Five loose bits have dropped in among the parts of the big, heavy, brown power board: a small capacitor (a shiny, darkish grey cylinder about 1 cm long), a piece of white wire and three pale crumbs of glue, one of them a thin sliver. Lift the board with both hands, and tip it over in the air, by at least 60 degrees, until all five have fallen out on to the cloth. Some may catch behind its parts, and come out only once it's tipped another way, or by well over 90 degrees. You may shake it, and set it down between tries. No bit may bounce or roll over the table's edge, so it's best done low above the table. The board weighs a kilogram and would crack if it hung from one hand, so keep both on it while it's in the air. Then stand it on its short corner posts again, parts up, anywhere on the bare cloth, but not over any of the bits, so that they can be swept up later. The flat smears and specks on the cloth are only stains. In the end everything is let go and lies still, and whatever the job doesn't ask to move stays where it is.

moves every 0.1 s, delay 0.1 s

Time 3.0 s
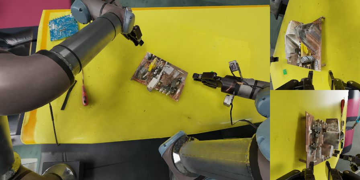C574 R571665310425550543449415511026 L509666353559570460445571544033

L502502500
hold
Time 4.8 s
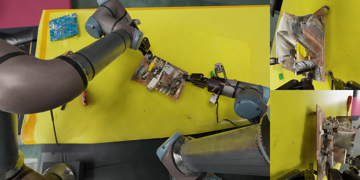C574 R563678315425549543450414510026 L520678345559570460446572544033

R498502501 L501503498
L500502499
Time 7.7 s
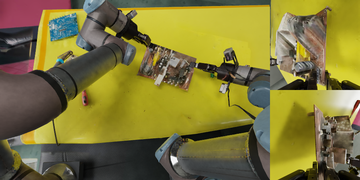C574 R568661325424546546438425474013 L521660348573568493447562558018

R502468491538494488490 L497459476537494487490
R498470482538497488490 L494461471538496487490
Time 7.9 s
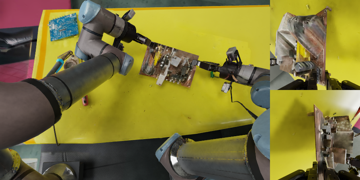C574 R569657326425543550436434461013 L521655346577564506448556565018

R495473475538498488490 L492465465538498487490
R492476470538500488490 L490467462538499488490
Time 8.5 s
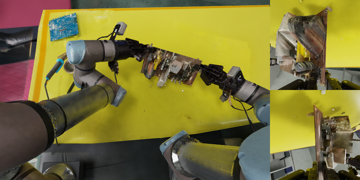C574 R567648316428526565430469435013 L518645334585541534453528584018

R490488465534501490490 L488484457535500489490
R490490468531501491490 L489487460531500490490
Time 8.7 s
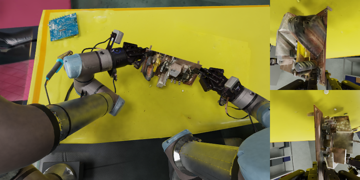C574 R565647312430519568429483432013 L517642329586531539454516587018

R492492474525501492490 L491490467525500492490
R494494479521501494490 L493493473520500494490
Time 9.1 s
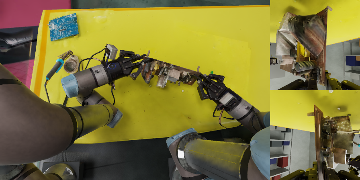C574 R563645305431508572428504430013 L514640321588516545455500589018

R499499495505500499490 L499498493505500498490
R500499498 L500498496
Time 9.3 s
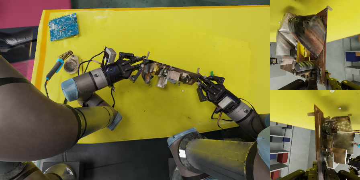C574 R563645304431506572428508431013 L513640319588513545455496589017

R500500499 L500499498
hold
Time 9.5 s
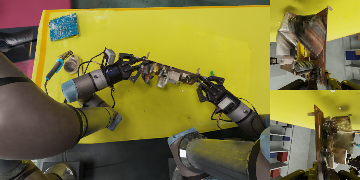C574 R563645303431505572428509431013 L513640319588512546454496589017

hold
hold
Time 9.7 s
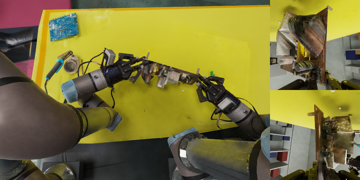C574 R563645303431505572428509431013 L513640318588512546454496589017

hold
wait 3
R500497499502500500490 L501496498503501500490
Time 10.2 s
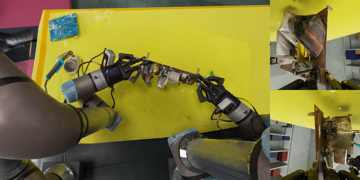C574 R563645303431504572428509431013 L513639318588511546455495589017

R500495498504500499490 L501493497505501500490
R501490495509500499490 L502487494510501499490
R501487493514501499490 L502482491514501499490
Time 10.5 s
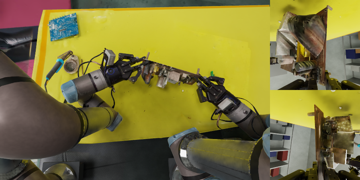C574 R563644303431504572428510431013 L513639318588510546455494589017

R501482491520501498490 L502475487519500498490
R501479488524501498490 L502471484524500498490
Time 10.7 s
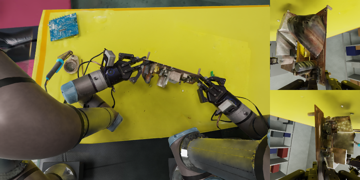C574 R563642302431499573428515432013 L514636317589506546455488589017

R501476487528501497490 L502467482528501498490
R501475487530501497490 L502466481530501498490
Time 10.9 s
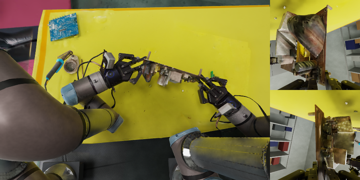C574 R563640301432494573428521434013 L514633315589502546455481587017

R501475487532502497490 L502466481531502497490
R501475487533502497490 L502467481532502497490
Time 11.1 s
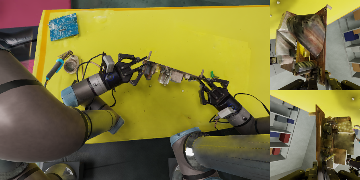C574 R563638299432486572428530437013 L514629313589496546455471585017

R501477488532503497490 L501469483532503497490
R500479489532503498490 L501472484532503497490
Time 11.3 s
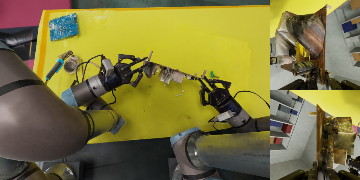C574 R564635298432478570428539442013 L514625311589488544455461581017

R500483492529503498490 L501477487529503498490
R499487494527503498490 L500481489527503498490
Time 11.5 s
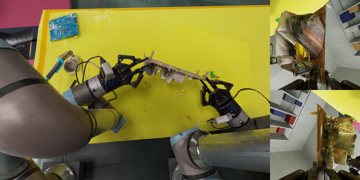C574 R564632297432469567428547449013 L514621309590481540456451575017

R499491495522503499490 L500487492521503498490
R499494497517503499490 L500491495517502499490
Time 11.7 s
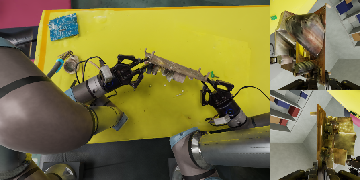C574 R564630296433461563428555458013 L515618307590475536456441568017

R499496498511502499490 L500494497511502499490
R499497499507501500490 L499497499507501500490
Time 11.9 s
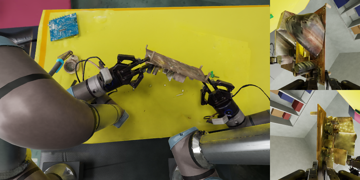C574 R564630295434458562428557461013 L515618307590473534457438566017

R499498499504500500490 L499499500504500500490
hold
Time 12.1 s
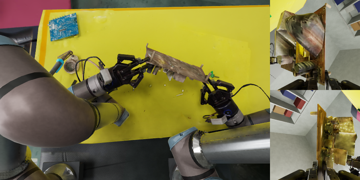C574 R564629295434456561427558464013 L515617306590471532457436564017

hold
hold
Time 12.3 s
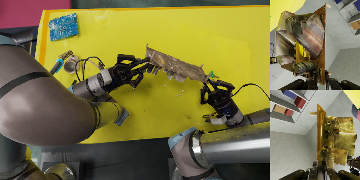C574 R564629295434455560427559464013 L515617306590471532457435563016

hold
hold
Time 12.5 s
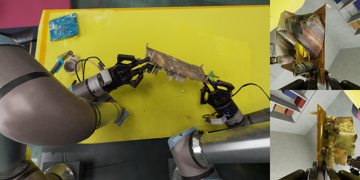C574 R564629295434455560427559464013 L515617306590471532457435563016

hold
R499502500497499501490 L501502502497500501490
R500505500494499501490 L502505502494499502490
R502511502488498503490 L504510504487498503490
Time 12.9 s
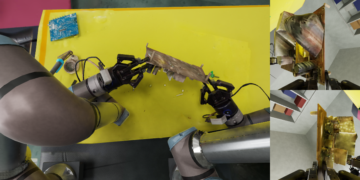C574 R564629295434455560427558464013 L514617306590471532457435563016

R504516503483498503490 L505515505482498504490
R505522506475497504490 L507522508475497505490
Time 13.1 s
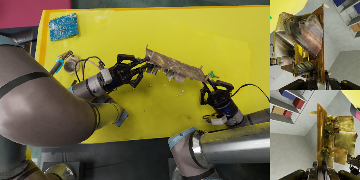C574 R564630295434457561427556461013 L515618307590474534457438565016

R506527509470496505490 L507528512470496506490
R506530513465496505490 L507533516465496506490
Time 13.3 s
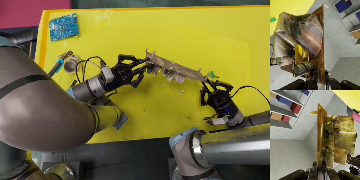C574 R564632296434461564427551455013 L515621308590479538457443570016

R506531516462496505490 L507536520463496505490
R506529520461497505490 L507536524461496505490
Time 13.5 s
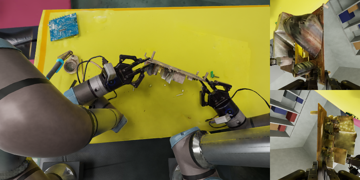C574 R565636297433469567427542446013 L516625311590487542457452577016

R506526523460497504490 L507536526460497504490
R506521527460498504490 L507532530460497504490
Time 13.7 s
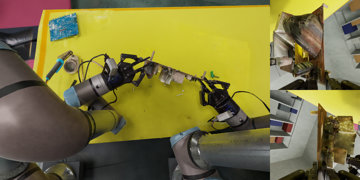C574 R566641300432482571427528437012 L517631315589498546456467584016

R506517530460498504490 L506529533459498504490
R506513533460499505490 L507525536459498504490
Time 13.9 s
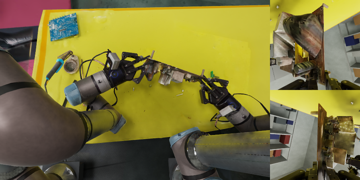C574 R566643302431490572428519433012 L517634317588506547456477587016

R507510535460499505490 L508522538459499504490
R508509538459500506490 L510519541459499505490
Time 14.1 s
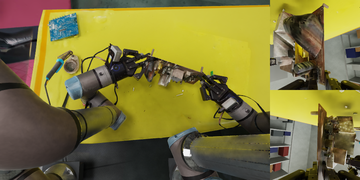C574 R567645307430503572428504430012 L518638323587518545455495589016

R509508541459500507490 L511517543460500506490
R511510544458501509490 L513517545460500508490
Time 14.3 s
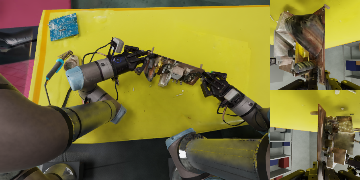C574 R568646309430510571429495430012 L519641327587525543454506589017

R513511548457501510490 L514516545460500509490
R514515551456501511490 L515518546460500510490
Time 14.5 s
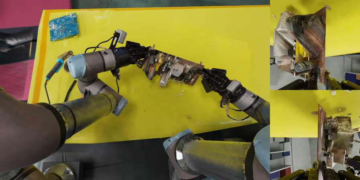C574 R569648315429520567430479432011 L521644334585537537453522586017

R515518553455501512490 L516519547460500510490
R515522554455501512490 L516522547460500511490
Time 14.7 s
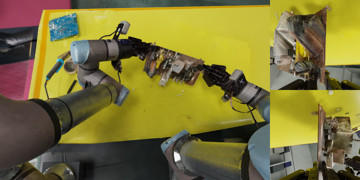C574 R570649318428526564431468435011 L522646339584545532452531582017

R515524553455501512490 L516525547460500511490
R514527551457501512490 L515528545460500511490
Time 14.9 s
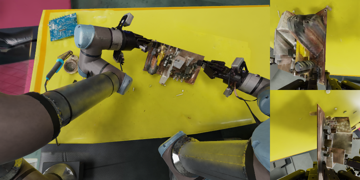C574 R572652326426536557434449445012 L524650346580555522450544574017

R513528548459501512490 L514530543460500511490
R512530545460501512490 L513532540460500511490
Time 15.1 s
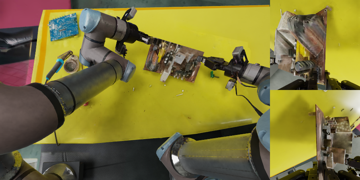C574 R574656332424541550436437455012 L526654352577562512447553566017

R511532543461501511490 L513533538461500511490
R509532538463501511490 L511534535462500510490
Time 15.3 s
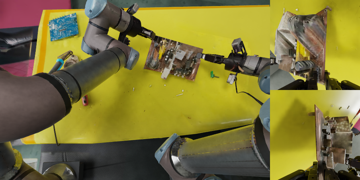C574 R575659336422544545439430464012 L527657356575566504445559559017

R508532535465501510490 L510533531464500510490
R506530530469501509490 L509531526468500508490
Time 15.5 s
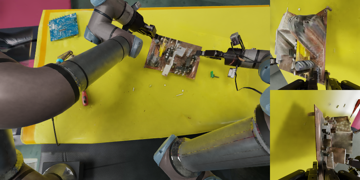C574 R577663341420548536443420479012 L528663362571570491441566547016

R505528526472500509490 L508528522471500507490
R504527520478500507490 L506527516478500505490
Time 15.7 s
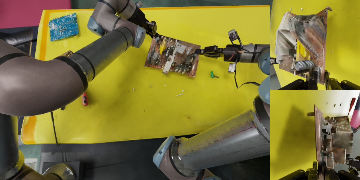C574 R577667345418549529446416489012 L529667365568571482438569538016

R503527515483500506490 L506526512483500504490
R502524510489500504490 L505523507489500502490
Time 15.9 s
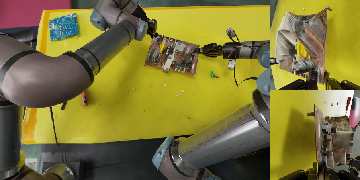C574 R578670346417549526448415495012 L529670367566571477437570533016

R501522507493501502490 L504520504493500501490
R500518504496501501490 L503516502496500500490
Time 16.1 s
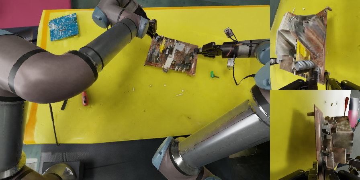C574 R578673348416549522450413501012 L530674368565571472435571528016

R500515503 L503513500
R500513502 L503510500
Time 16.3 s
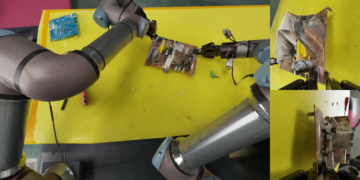C574 R578676348416549522450413502012 L529676368565571472435571527016

R500511502 L503508499
R500508502 L503505499
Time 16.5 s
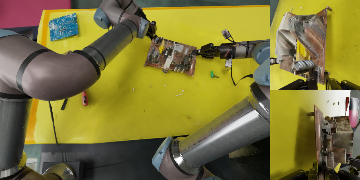C574 R578677348416549522450413503012 L529677368565570471435571527016

R500505502 L503502499
R500503502 L503500499
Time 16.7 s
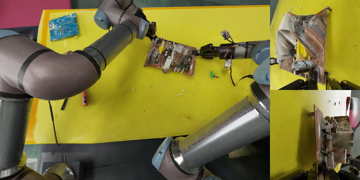C574 R578678348416549522450413503013 L529678368565570471435571527016

R500502502 L503499499
R499501501 L503499499
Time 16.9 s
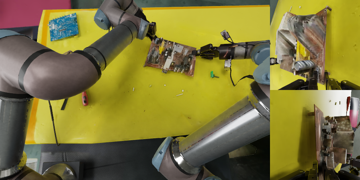C574 R578678348416549522450413503013 L530678368565570471435571527016

R499500501 L503498499
L503498499
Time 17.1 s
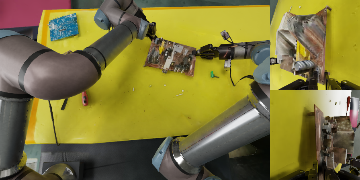C574 R578679348416549522450413503013 L529679368565570471435571527016

L503498499
L503498499
L503498499
L503498499
L503498498
L503498498
R501499501501500501516 L503497499500501499520
R501498501501500501516 L502496499500501499520
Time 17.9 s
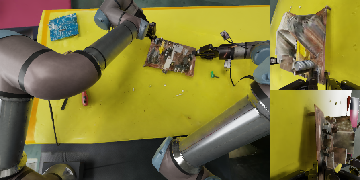C574 R578679348416549522450413503013 L529679368565570471435571527016

R503497501501500501516 L501495500500501499520
R504497501500501500516 L500494500500500500520
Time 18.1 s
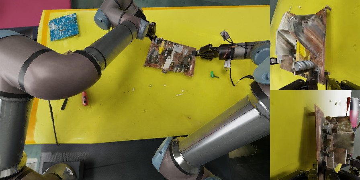C574 R578679348415549521451413503019 L530678368565570471435571527016

R513492499500501500509 L493488503500500500519
R521488497 L487482505
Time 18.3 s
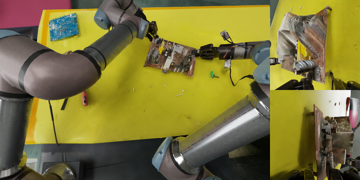C574 R578678348415549521451413502028 L530678368565570471436571527035

R527473491 L478467505
R530458486 L471455504
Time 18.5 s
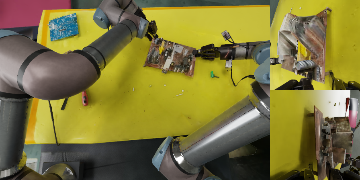C574 R580678347415549521451413503028 L528677369565570471435571527035

R526446482 L469447499
R521438479 L469442495
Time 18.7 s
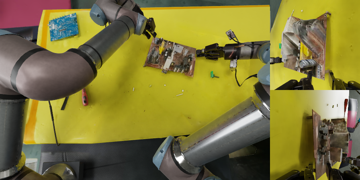C574 R584672345415549521451413503028 L524671370565570471435571527035

R515443481 L474448492
R510450483 L479456491
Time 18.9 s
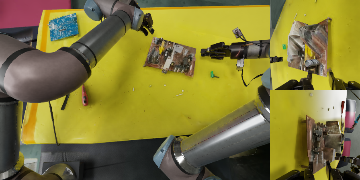C574 R586667343415549521451413503028 L521666369565570471435571528035

R507465489 L486469493
R504477493 L492480495
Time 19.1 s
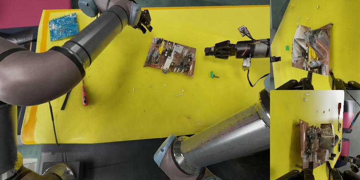C574 R587661341415549521451413503028 L519660368565570471435571528035

R503487497 L496489497
R503492499 L498493498
